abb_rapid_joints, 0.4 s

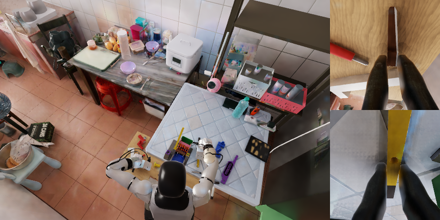R joints -87 -37 96 60 -51 -52 13, 369 -191 27, 25 1 -97, 9 100 3, 14. L joints -93 86 -116 -30 -14 39 -44, 201 224 27, 2 10 -100, -98 18 0, 12. Camera -139 36 1199, 57 3 -82, 8 -100 2
T_ROB_R: MoveAbsJ [-87.3,-37.4,96.1,59.6,-51.3,-51.9,13.4], vmax, fine, tool0;
T_ROB_R: g_MoveTo 14.0;
T_ROB_L: MoveAbsJ [-92.5,86.4,-115.7,-30.2,-13.5,39.5,-43.6], vmax, fine, tool0;
T_ROB_L: g_MoveTo 12.2;

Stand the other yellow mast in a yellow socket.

T_ROB_R: MoveAbsJ [-88.9,-40.8,95.0,54.9,-48.8,-53.4,17.1], vmax, fine, tool0;
T_ROB_R: g_MoveTo 0.0;
T_ROB_L: MoveAbsJ [-91.4,85.8,-116.1,-30.3,-13.5,39.6,-42.8], vmax, fine, tool0;
T_ROB_L: g_MoveTo 0.0;
